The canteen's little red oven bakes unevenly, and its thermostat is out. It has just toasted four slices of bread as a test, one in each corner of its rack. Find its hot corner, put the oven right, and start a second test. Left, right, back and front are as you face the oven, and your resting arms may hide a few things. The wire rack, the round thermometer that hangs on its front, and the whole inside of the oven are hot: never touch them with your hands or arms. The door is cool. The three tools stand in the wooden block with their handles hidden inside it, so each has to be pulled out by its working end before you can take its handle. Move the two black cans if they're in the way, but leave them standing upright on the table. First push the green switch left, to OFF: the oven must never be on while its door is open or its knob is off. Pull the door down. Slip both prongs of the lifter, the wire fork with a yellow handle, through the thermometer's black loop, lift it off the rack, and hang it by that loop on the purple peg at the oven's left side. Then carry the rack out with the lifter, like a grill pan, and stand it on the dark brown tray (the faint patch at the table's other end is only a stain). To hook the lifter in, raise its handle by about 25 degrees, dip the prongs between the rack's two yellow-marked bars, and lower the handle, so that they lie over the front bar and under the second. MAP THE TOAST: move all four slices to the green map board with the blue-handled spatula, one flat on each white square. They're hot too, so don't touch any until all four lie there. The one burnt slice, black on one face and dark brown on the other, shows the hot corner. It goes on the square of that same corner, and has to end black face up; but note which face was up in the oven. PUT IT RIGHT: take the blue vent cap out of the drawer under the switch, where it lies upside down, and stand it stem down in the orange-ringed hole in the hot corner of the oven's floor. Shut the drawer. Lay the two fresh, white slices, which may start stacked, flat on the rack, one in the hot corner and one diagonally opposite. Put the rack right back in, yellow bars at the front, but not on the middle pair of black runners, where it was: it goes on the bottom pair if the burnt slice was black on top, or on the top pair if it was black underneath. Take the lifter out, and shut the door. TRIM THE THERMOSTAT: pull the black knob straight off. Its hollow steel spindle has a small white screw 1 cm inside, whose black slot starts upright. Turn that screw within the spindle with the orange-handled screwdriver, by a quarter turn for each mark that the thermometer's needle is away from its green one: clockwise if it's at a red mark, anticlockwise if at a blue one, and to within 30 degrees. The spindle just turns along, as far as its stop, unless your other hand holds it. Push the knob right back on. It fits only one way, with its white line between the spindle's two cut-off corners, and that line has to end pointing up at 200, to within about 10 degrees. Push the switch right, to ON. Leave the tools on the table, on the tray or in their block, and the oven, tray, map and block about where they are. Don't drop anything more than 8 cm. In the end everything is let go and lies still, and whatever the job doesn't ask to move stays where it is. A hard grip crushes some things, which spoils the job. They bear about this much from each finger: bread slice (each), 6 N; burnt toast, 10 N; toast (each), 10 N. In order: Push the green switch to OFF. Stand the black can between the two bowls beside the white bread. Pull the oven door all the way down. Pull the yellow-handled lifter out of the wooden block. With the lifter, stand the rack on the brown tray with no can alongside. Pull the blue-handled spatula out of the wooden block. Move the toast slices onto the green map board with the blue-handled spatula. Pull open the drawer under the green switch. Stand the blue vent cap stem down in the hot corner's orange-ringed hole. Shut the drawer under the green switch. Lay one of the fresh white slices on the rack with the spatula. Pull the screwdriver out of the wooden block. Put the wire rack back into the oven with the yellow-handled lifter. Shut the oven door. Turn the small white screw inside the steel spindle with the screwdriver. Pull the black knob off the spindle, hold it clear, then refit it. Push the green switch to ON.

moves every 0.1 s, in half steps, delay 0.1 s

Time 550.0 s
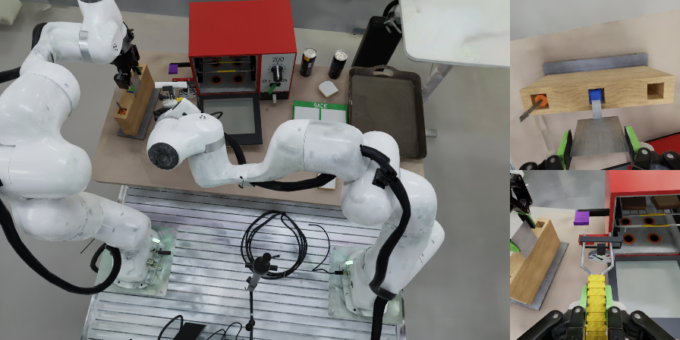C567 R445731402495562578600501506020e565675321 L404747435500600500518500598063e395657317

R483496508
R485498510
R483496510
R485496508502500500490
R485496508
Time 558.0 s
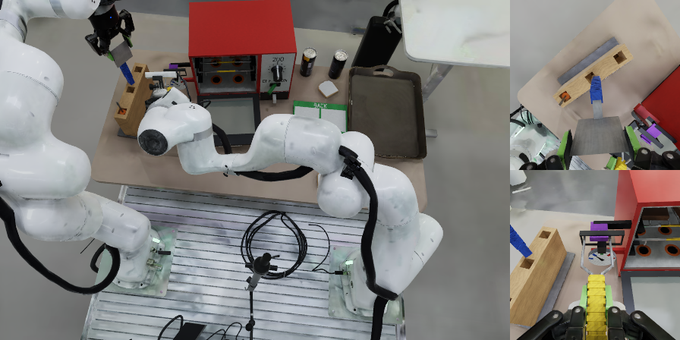C567 R438736413494560580600501507020e557684327 L404710435500600499571501570063e395657317

R517490450 L500496504502596500490
R527490431 L499496506502604500490
R523488453 L497496506502564500490
R540490479494502501490 L497496506502550500490
R558494494488502501490 L499496506502562500490
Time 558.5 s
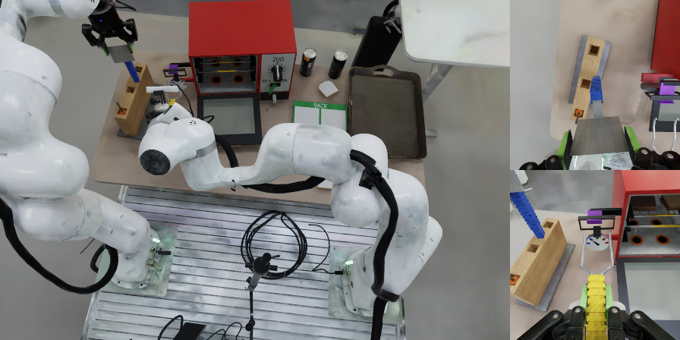C567 R442733402495561579600501506020e563676321 L404710434500600498600500507063e394657318

R577484484486502502490 L499496506502570500490
R552484478492502501490 L499496506502544500490
R546502497488502499490 L499496506502544500490
R554512518482502498490 L499496506504562500490
R576502530478504498490 L499496506502570500490
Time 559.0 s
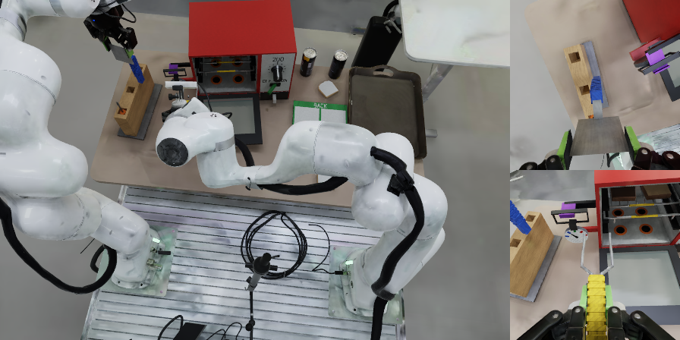C567 R457732402496570572600502503020e572669317 L404710434500600499589500454063e393657318

R551496510486502500490 L498496504502544500490
R538502514486500498490 L498496504502544500490
R540506534482500498490 L499496506504560500490
R556498556478500498490 L499496506502568500490
R536496534486498500490 L499496506502546500490
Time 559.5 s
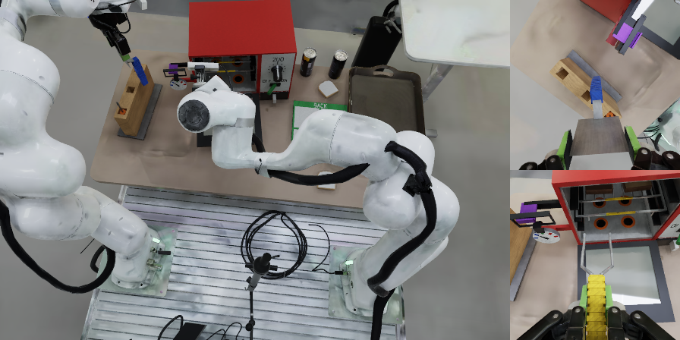C567 R471731412498580560600502501020e578667318 L404710434500600499553499415063e392658318

R525498525488496497490 L499496506502544500490
R524496534486496498490 L499496506502554500490
R532494551484498500490 L499496506502552500490
R523496542488498499490 L499496506502542500490
R510500517492498499490 L498494504502530500490
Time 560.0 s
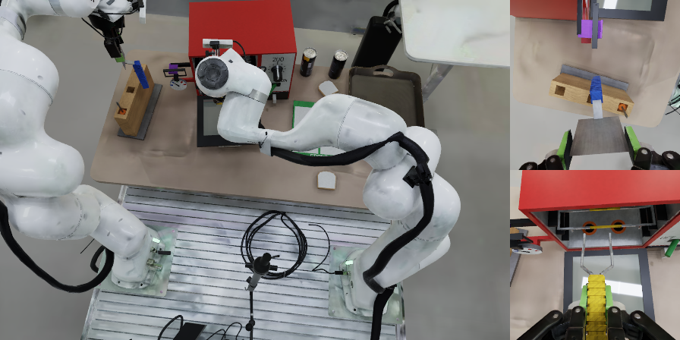C567 R478730421497586551600501504020e581668322 L404710435500600499514499401063e392658318

R507496513492498499490 L498496504502514500490
R510496517494498499490 L498496504
R508500517494498499490 L501496506
R505500511 L501496506
R507498509496498500490 L501496506
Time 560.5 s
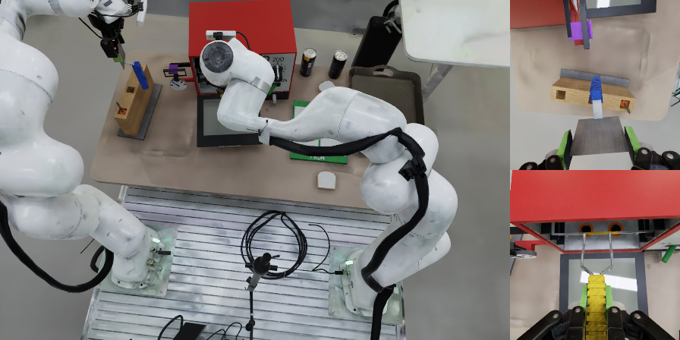C567 R479730425497588547600501505020e580669325 L404710434500600498508498400063e392658318

R507496511496498500490 L501496506
R505498511494498501490 L500498504
R503500510
R502500504
hold
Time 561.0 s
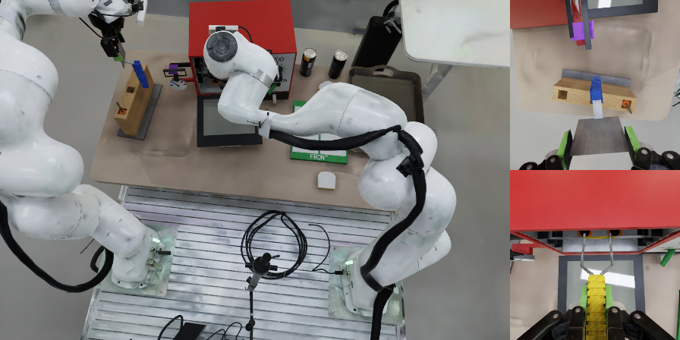C567 R481729428496589545600501506020e580670327 L404710435500600499508499400063e392658318

hold
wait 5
R499506508
R500512518
R499518526500500498490
R497516528
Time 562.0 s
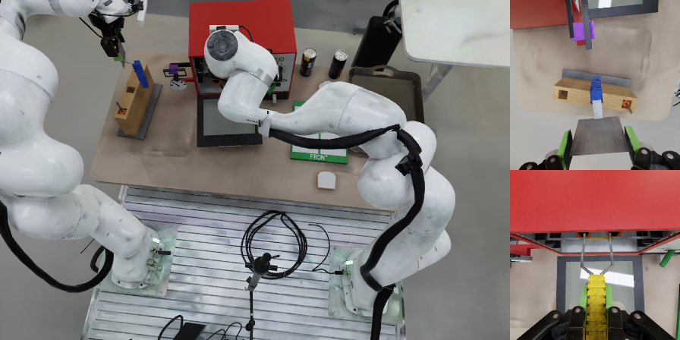C567 R481731430497590544600501506020e580671328 L404710435500600500508500400063e392658318

R495514527
R497512527
R498518520
R498522514
R497522510
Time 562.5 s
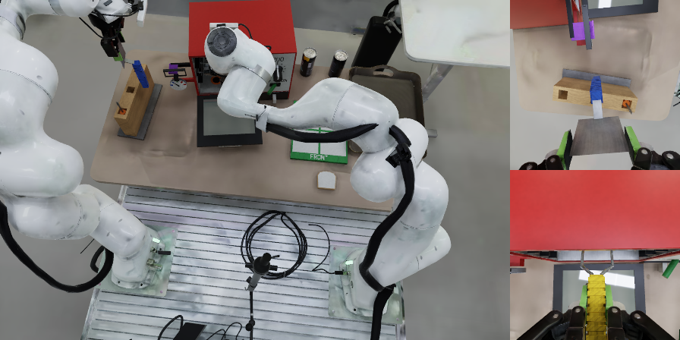C567 R481735435497590544600500506020e578674332 L404710435500600500508500400063e392658318

R497522510
R498522518
R497522525504502500490
R498516518510502501490
R497512506516500500490
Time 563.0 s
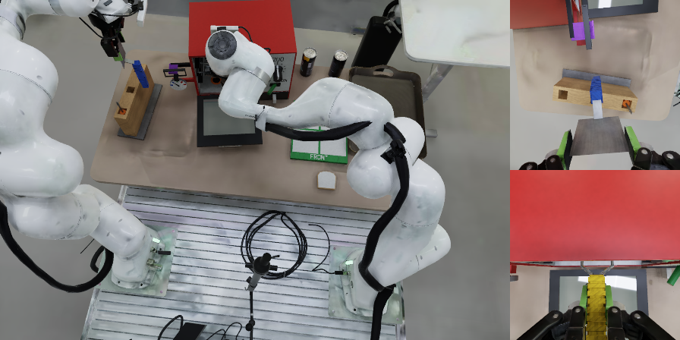C567 R481741439498589546600500506020e577675333 L404710435500600500508500400063e392658318

R500510496520500502490
R502512498524502501490
R500514500522500502490
R500516496518500502490
R502510498518500502490
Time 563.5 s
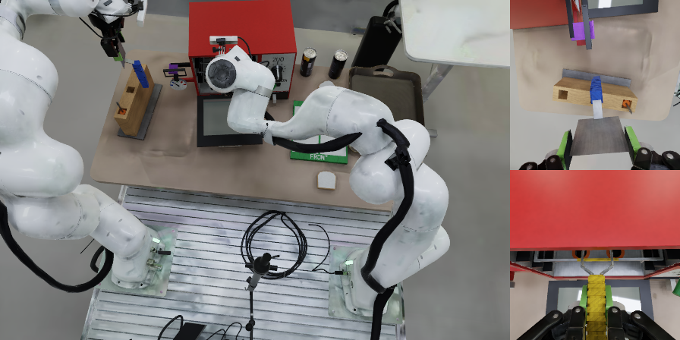C567 R480744438497579561600500506020e578673330 L404710435500600500508500400063e392658318

R502510498518500502490
R500514496518500502490
R500512498520500502490
R502512498522500502490
R500512496520500502490
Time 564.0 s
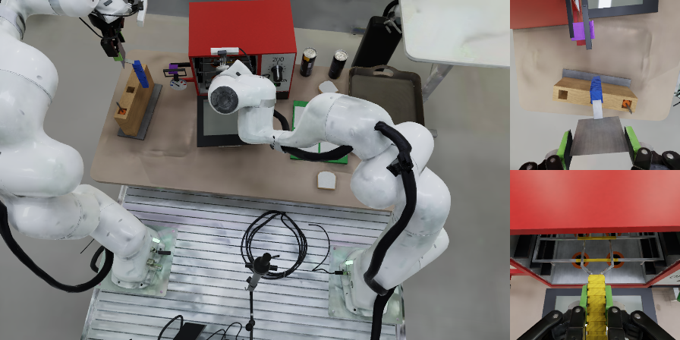C567 R480746438496568573600500506020e578671327 L404710435500600500508500400063e392658318

R500502498516500502490
R500492500514500502490
R503492470508500501490
R503496439
R505498421
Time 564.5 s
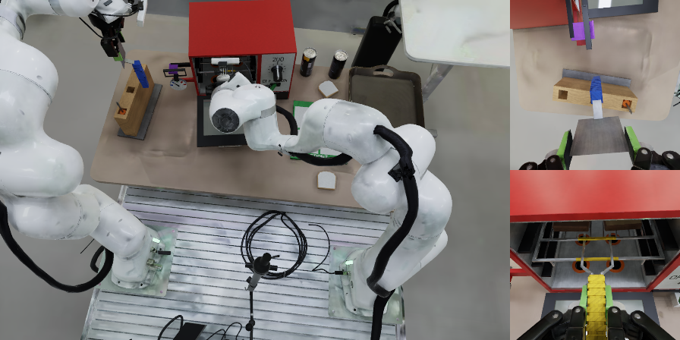C567 R480746432495561579600500506020e578669323 L404710435500600500508500400063e392658318

R508494425
R506500429
R506500427
R506498425
R506496427
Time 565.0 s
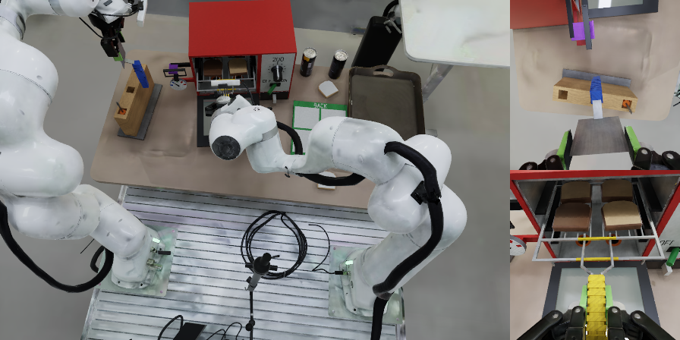C567 R482746413496561579600500506020e583664312 L404710435500600500508500400063e392658318

R504496449
R504498447
R506500441
R506498429
R507494433
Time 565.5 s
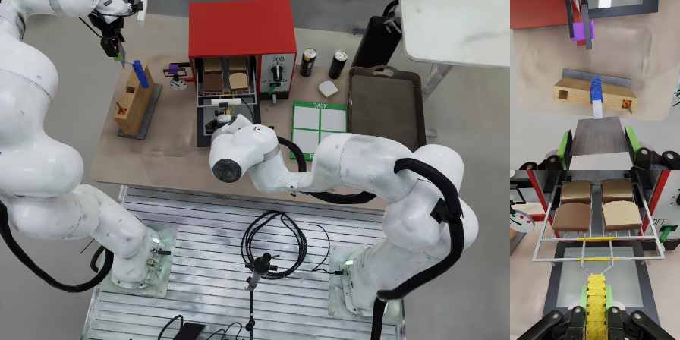C567 R483746397496561579600500506020e586661304 L404710435500600500508500400063e392658318

R504496447
R503500457
R502498464502500500490
R503498472
R501498476
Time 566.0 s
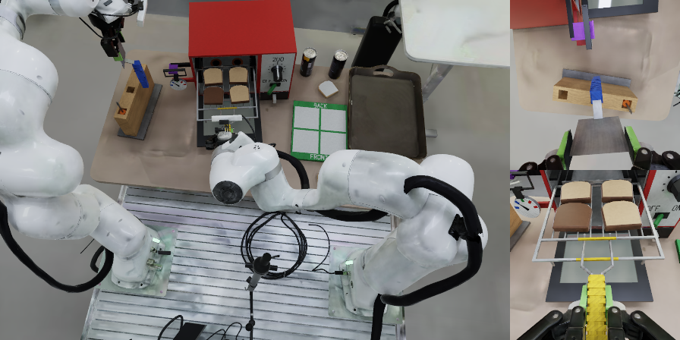C567 R483745386496561579600500506020e590659298 L404710435500600500508500400063e392658318

R502498482
R502498484
R502498484
R500498484
R500498484
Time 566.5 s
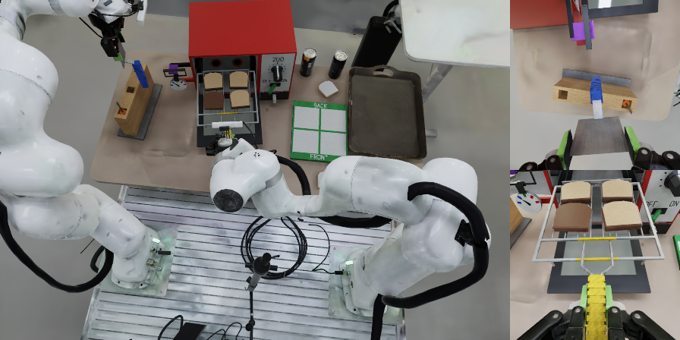C567 R484745382496561579600500506020e591659296 L404710435500600500508500400063e392658318

R501498488
R501498494
hold
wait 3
R513476491502496500490
R528454481502494502490
